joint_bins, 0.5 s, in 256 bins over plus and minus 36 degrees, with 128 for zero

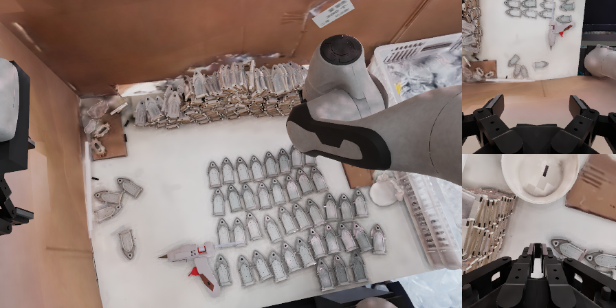R joints 11 15 -5 -132 -8 147 40, 532 -235 102, 3 -9 -100, -95 -30 0, 8. L joints 0 -32 -1 -117 0 83 44, 358 274 511, -4 2 -100, -100 0 4, 85. Camera 215 44 901, 31 -6 -95, -19 -98 0

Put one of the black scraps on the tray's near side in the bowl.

109 144 117 150 137 123 120 1 128 128 128 128 128 128 128 255
